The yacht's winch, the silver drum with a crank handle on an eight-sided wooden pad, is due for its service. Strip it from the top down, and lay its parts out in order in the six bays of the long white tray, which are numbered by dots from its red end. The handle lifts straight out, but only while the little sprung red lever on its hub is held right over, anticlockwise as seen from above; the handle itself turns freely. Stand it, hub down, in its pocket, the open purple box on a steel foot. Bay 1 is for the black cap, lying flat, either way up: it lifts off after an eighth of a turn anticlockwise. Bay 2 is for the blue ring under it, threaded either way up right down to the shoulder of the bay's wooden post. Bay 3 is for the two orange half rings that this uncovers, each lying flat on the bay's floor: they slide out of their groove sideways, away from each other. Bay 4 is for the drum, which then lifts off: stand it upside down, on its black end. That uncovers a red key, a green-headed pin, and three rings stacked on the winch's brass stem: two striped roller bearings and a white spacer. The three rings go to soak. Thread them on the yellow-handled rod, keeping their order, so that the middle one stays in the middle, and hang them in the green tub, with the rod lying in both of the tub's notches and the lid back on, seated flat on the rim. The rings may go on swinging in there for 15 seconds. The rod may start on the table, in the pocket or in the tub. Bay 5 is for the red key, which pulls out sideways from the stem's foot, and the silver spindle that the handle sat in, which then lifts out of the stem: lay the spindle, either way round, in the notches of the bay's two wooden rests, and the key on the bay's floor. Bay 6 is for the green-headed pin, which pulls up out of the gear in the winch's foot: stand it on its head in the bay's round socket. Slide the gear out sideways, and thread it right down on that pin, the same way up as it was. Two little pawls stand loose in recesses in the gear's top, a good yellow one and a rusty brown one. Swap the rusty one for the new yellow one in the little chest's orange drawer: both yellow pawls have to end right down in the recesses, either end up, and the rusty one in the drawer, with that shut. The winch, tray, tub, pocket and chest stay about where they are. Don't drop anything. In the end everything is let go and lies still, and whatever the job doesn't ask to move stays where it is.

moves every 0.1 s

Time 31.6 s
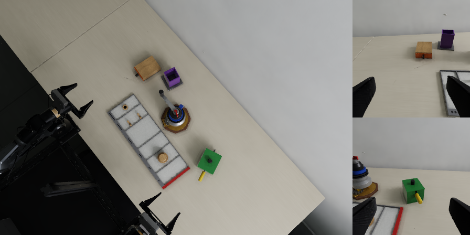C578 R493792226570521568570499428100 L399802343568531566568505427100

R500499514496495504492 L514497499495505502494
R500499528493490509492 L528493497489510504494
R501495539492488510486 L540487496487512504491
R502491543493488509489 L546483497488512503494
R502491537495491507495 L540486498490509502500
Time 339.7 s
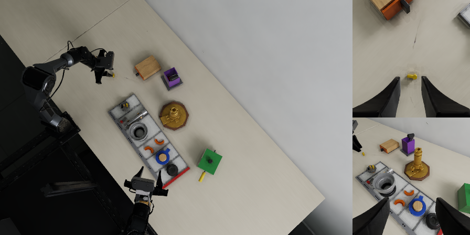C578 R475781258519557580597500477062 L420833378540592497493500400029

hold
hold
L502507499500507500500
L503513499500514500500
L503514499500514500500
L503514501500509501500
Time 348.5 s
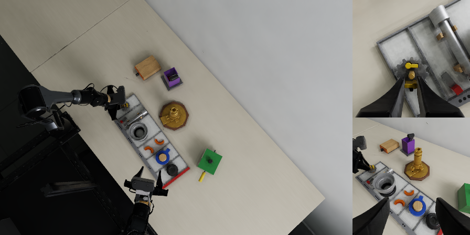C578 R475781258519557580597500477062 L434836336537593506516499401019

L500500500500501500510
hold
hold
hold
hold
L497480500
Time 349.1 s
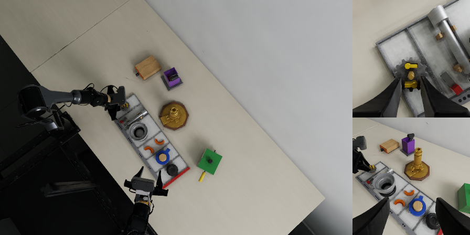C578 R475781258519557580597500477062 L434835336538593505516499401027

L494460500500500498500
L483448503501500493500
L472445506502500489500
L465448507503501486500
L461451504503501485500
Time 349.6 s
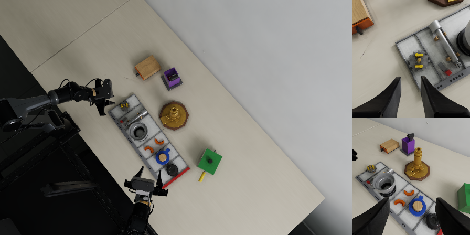C578 R475781258519557580597500477062 L425816339549587508517500401027

L474468499501502490500
L488484496500503495500
L497495495
L499497497
L499497497
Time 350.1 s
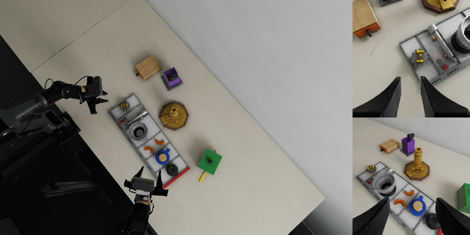C578 R475781258519557580597500477062 L421811339555583508515500401027

L499497497
L499498498
L500499499
hold
hold
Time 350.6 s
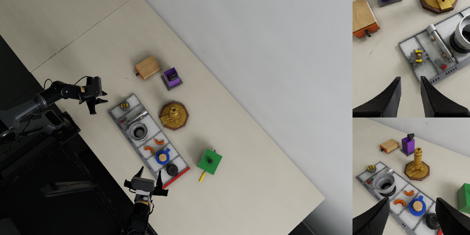C578 R475781258519557580597500477062 L421810339555583507515499401027

hold
hold
hold
hold
hold
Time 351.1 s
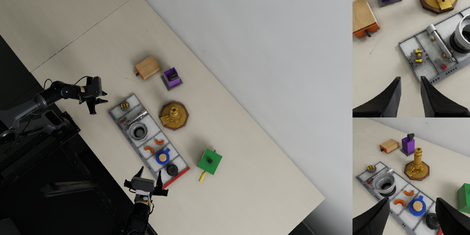C578 R475781258519557580597500477062 L421810339555583507515499401027

hold
hold
hold
hold
hold
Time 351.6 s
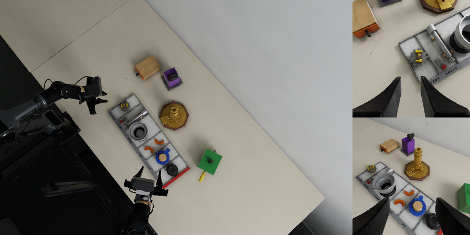C578 R475781258519557580597500477062 L421810339555583507515499401027

done
